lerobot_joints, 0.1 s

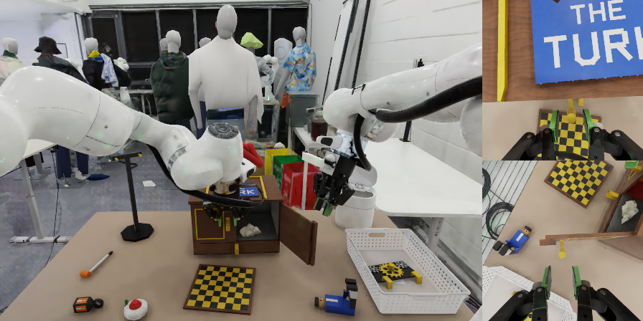R joints 25 -5 -17 -119 21 104 -115, 472 -250 203, -19 35 -92, 88 47 -1, 34. L joints -12 5 -30 -119 30 138 -63, 501 24 148, 40 1 -92, 4 -100 0, 36. Camera -309 -22 623, 94 0 -33, 0 -100 -1
{"right_j1.pos": 25.4, "right_j2.pos": -5.2, "right_j3.pos": -16.6, "right_j4.pos": -118.6, "right_j5.pos": 21.4, "right_j6.pos": 104.4, "right_j7.pos": -114.6, "right_grip.pos": 41, "left_j1.pos": -11.8, "left_j2.pos": 5.4, "left_j3.pos": -30.5, "left_j4.pos": -119.4, "left_j5.pos": 29.6, "left_j6.pos": 138.3, "left_j7.pos": -62.6, "left_grip.pos": 44}

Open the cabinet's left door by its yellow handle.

{"right_j1.pos": 25.4, "right_j2.pos": -5.3, "right_j3.pos": -16.6, "right_j4.pos": -118.6, "right_j5.pos": 21.4, "right_j6.pos": 104.4, "right_j7.pos": -114.6, "right_grip.pos": 41, "left_j1.pos": -11.8, "left_j2.pos": 6.4, "left_j3.pos": -30.3, "left_j4.pos": -119.0, "left_j5.pos": 30.6, "left_j6.pos": 138.7, "left_j7.pos": -63.2, "left_grip.pos": 0}
